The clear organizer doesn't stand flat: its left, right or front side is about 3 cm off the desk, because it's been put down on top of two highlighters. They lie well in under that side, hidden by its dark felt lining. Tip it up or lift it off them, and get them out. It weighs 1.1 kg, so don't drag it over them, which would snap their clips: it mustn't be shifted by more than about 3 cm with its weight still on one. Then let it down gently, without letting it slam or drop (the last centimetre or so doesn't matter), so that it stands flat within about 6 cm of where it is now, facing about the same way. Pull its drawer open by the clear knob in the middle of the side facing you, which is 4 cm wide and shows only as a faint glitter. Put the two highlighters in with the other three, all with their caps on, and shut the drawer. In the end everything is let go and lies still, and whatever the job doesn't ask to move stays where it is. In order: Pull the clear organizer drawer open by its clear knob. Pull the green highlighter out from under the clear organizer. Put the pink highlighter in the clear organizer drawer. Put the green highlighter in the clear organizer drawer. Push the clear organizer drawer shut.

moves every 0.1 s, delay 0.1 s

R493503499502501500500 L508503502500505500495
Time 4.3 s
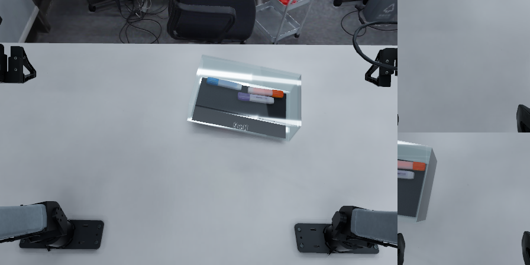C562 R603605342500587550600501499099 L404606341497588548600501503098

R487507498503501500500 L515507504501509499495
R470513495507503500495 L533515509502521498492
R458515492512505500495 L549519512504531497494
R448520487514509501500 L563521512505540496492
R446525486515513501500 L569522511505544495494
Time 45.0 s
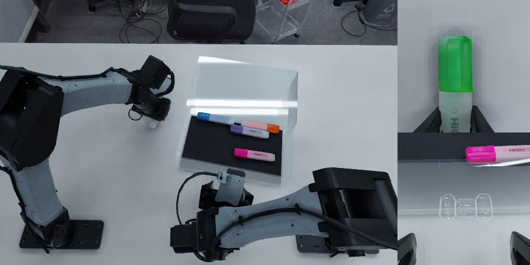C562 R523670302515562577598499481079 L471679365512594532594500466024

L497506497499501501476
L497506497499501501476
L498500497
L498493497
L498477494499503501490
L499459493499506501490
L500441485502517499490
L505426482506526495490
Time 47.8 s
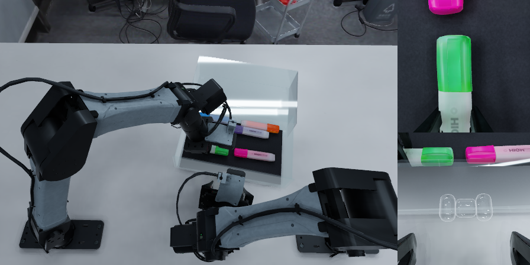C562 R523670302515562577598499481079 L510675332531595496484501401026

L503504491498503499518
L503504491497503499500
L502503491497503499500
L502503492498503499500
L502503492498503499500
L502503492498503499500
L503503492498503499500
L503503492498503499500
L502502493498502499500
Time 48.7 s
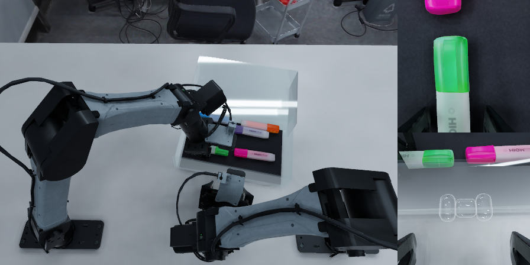C562 R523670302515562577598499481079 L510676331531595496483501401045

L502502494
L502502494
L502501494
L502501494
L502501494
L502501495
L502501495
L502501495
L502501496
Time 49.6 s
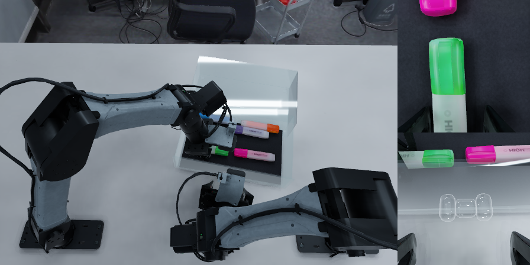C562 R523670302515562577598499481079 L510676331532595495483500401045

L501501496
L501501496
L501501496
L501501496
L501501497
L501501497
L501501497
L501501497
L501501497
L500501498
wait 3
L499492499
L499484499
L500461500
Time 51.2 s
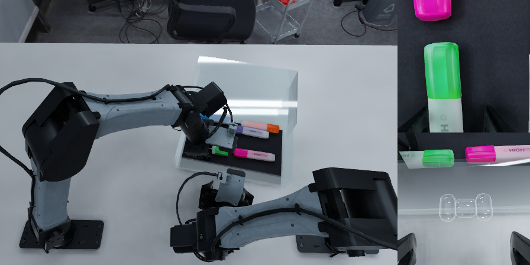C562 R523670302515562577598499481079 L511676330532595493482499402045

L502438502
L507418510504500495500
L507406515507500491500
R501500507 L488415518508500490508
R503500514 L469430519508500491508
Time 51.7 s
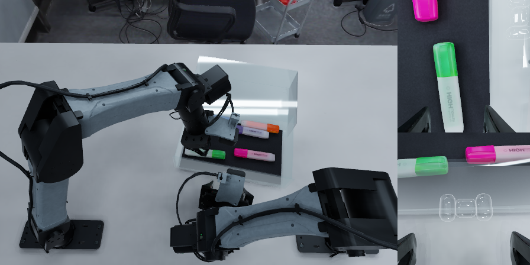C562 R522670302515562577598499481079 L508659327525596487481492402047

R508499532 L447447524506499493508
R512496548 L435459524506499494505
R515490560 L430469519505501496500
R516487564502497496500 L431474515504502497500
R519487568502497493500 L448478511504504497500
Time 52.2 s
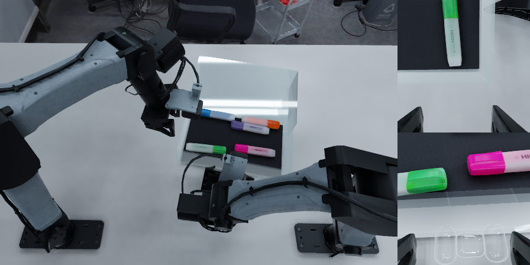C562 R524674317514565575598504479079 L485644335530595491484495401057

R520488567502496492500 L463481508504504497500
R519489562502496492500 L481485503504504497500
R518490556501496492500 L490487501504502498500
R515491546500496493500 L494488499503501498500
R513493538499496494500 L494488499503500498500
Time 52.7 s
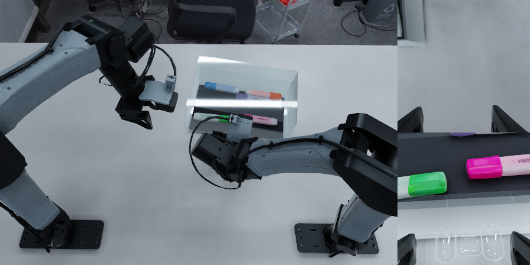C562 R530672343515563577598503479079 L474642338531595490481496402057

R508495527499497495500 L494488499503499498500
R505496520499497497500 L494488500503499499500
R501496513 L494487500503499499500
R501496512 L494487501503499498500
R500492502 L495487501503499498500
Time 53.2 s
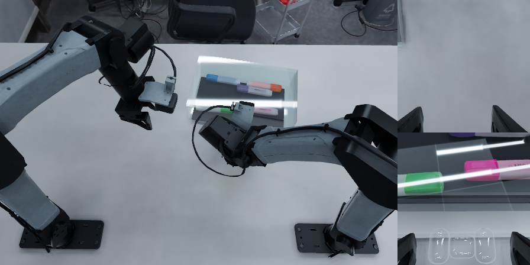C562 R532672350515563576598498483079 L474642337531595490480496402057

R498488495 L495487501503498498500
R495476480501502501505 L495487501503498499500
R490463469503502503505 L494487501503498499500
R482439467507503509508 L494487502503498499500
R478424470510505513506 L495487502504498498500
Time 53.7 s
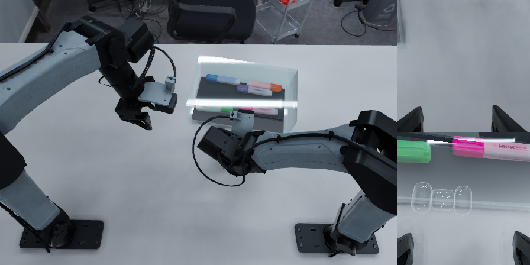C562 R535670340520567572598485486085 L474642337531595490479496402057

R480428479510506514500 L495487502504498498500
R482441486510506514500 L494487501503498499500
R488461496508506512500 L494488501503498499500
R491474501506505511500 L495488502503498499500
R494480504505504509500 L495488502503498499500
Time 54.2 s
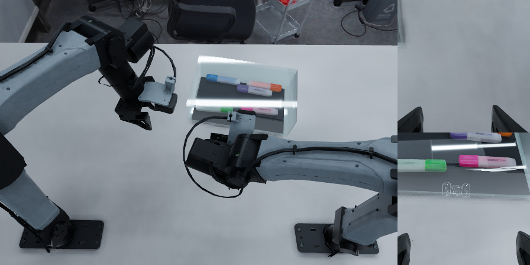C562 R530653330518564574598491484089 L474642337531595490479496402057

R495481505505503508500 L495487502504498498500
R495481505505502507500 L495488502504498499500
R495481504505502506500 L494488501503498499500
R496481504504502506500 L494488501503498499500
R495481504505502507500 L494488501503498499500
R495481504504502507500 L495488502503498499500
R495481504504502506500 L495488502503498499500
R495481504504502506500 L495488502503498498500
R494481504504501506500 L495488502504498499500
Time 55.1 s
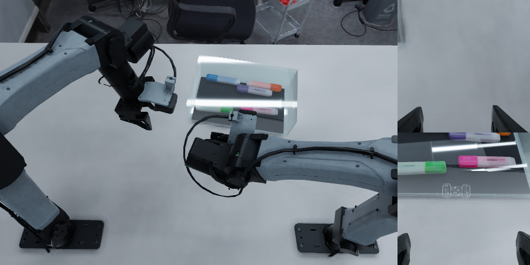C562 R530653330518564574598492483089 L474642337531595490479496402057

R494481504505501507500 L495488502503498499500
R494481505505501507500 L494488501503498499500
R495482504504501506500 L495488502503498499500
R495482504504501505500 L495488502503498499500
R495483504504501505500 L495488502503498499500
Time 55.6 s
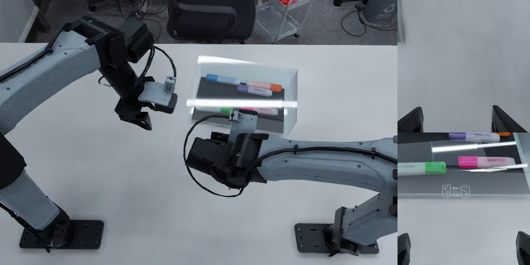C562 R530652330518564574598493483089 L474642337531594490479496402057

R495483504504501505500 L495488502504498499500
R495483504504501505500 L495488502503498499500
R495483504504501505500 L495488502503498499500
R495483504504501505500 L495488502503498499500
R495484504504501505500 L495488502504498499500
R497488503503501504500 L495488502504498499500
R499494501502501502500 L494488502503498499500
R500497501 L494488501503498499500
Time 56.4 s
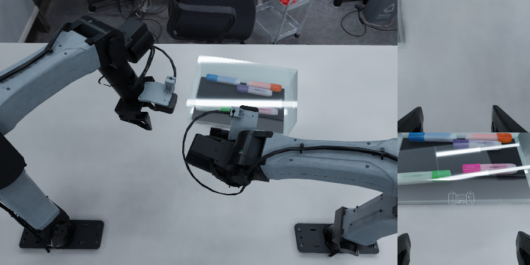C562 R529649331516563576598497482089 L474642337531594490479496402057

R499498501 L495488502503498499500
R499498500 L495488502503498499500
L495488502503498499500
L495488502504498499500
R499498500 L495488502504498499500
R499498500 L495488502503498499500
L495490502503498499500
R499498501 L495491503503498499500
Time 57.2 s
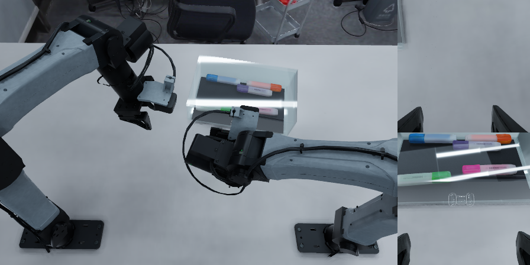C562 R529649331516562577598498482089 L474641337531594490480497402057

R499498501 L496491503503498499500
L495491502502498499500
L495491502
L496491502503498499500
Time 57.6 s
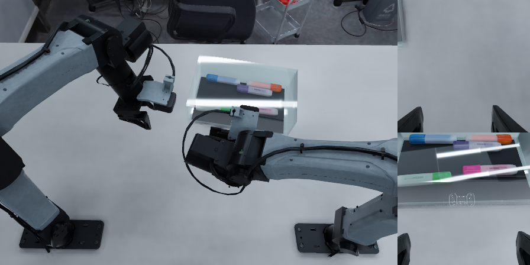C562 R529648331516562577598498482089 L473641337531594490480497402057

done
